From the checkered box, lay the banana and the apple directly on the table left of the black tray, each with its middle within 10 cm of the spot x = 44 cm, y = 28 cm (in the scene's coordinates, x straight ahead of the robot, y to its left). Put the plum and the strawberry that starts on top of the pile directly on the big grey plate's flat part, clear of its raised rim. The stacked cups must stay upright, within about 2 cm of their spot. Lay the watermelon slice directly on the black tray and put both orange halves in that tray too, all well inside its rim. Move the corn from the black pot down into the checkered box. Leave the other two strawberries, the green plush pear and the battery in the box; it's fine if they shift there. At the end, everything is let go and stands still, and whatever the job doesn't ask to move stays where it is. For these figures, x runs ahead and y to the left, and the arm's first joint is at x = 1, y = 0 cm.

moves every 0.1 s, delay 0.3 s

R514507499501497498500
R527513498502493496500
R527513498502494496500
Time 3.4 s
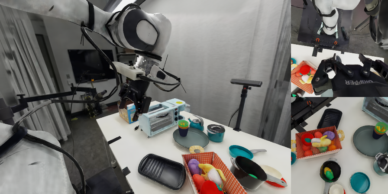C517 R480548348455589494435472571088e423469274

R534517497502492496500
R540518496503491495500
R546520496503489494500
R537515497502491496500
R539515497502491496500
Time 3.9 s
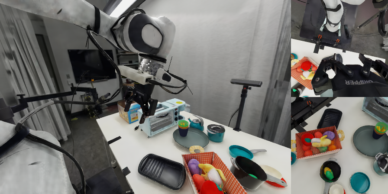C517 R487552348458591493430473566088e426468276

R543515497502490495500
R549517497503488493500
R540513497502491495500
R541514497502491495500
R544515497503490495500
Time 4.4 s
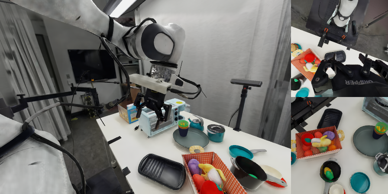C517 R501560346465594492421475556088e433467281

R550518496503488494500
R541514496502491495500
R542515496502490495494
R544516496502489494494
R549518496503488493495
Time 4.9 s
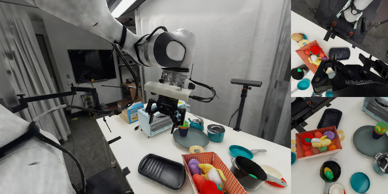C517 R515566345472596493414478546088e439466285

R540514496502491495500
R542515496502491495500
R545516496502490495500
R550518496502488494500
R541514496501490495500
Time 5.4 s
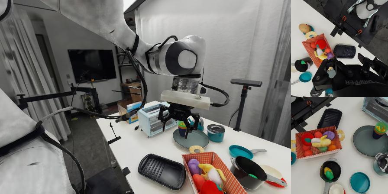C517 R526572345478597493409482536082e445465290

R542515495501490495500
R545516496502490494500
R550518495503489493500
R541515495502491495500
R541517495501491495500
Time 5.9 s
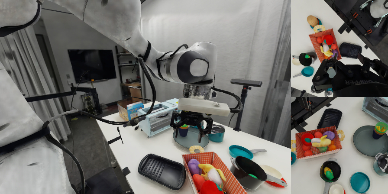C517 R541579344485599495404487524082e453466296

R543519497502491495500
R544520498502490495500
R539518498502492496500
R532519499502492496500
R525518501503493496500
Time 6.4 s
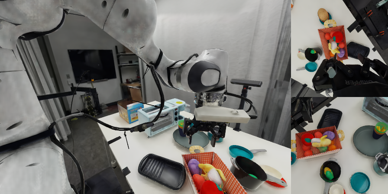C517 R553585342491600496401492515082e460468300

R520517503504493497500
R516514503504494497500
R514512502504495497500
R512510501503496498500
R511509501503496498500
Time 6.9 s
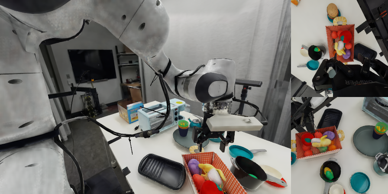C517 R561592341496600496400496505082e466470304

R510508501503496498500
R510508501504497498500
R508507501504497498500
R507505501503498499500
R505503501
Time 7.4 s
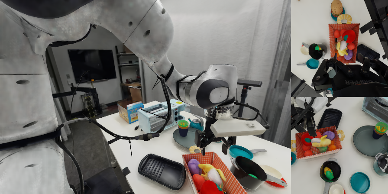C517 R564596341498600497400498500082e468471306

R504501501
R504500502
R504500502
R503500501
R502501500
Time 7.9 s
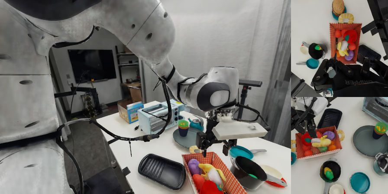C517 R565598341499600498400499499082e470471307

hold
hold
hold
hold
hold
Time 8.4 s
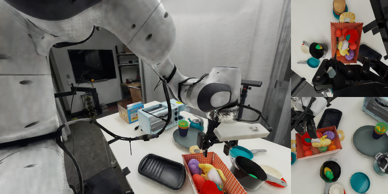C517 R566598342499600500400499498082e470472307

hold
R501512501
R503525500
R503539500
R503549499
R503548499
R502544499
R502536500
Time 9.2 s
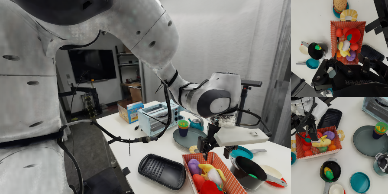C517 R567604342500600500400500498082e473473309

R502528501
R502521501
R502514501
R502511502
R502509502
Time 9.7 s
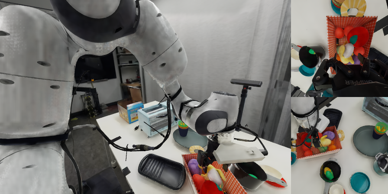C517 R567619341499600500400499498082e481479315

R502509502
R502509502
R502508502
R502508502
R503507502
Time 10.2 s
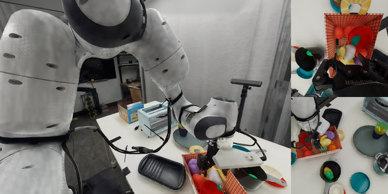C517 R567624341499600500400499498082e483481316

R503505503
R503503503
R503501503
R503500503
R502500502
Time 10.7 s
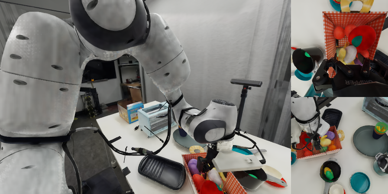C517 R567627341499600500400499498082e485482317

R502500502
hold
hold
R499500500500500500460
R499500500500501500460
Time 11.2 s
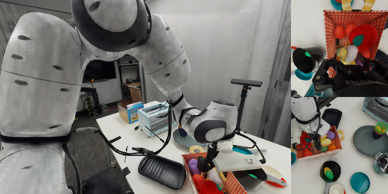C517 R568627341500600500400500498082e485482317

R499500500500501500460
R499500499500500500460
R499500499500500500460
R499500500500500500460
R499500500500500500460
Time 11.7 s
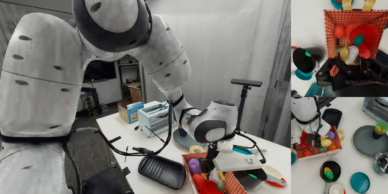C517 R568627342500600500400500498057e485482317

R499500500500500500460
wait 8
R499484500
R499468499
R494446503500500502490
R487428506499500504490
R476436512499500505490
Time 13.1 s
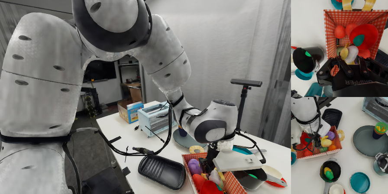C517 R568626342500600500400500498054e484482317

R466451517498501505490
R458470520497501505490
R463485514496501504490
R462495514496501503490
R462498514497501503490
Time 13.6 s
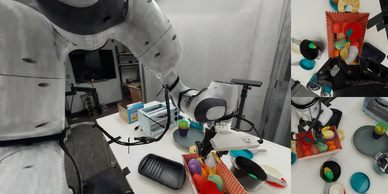C517 R563609348495600503400495497054e476475312

R458499517497501503490
R466497513497502502490
R465497515497502502490
R464497516498502502490
R460499519498502502490
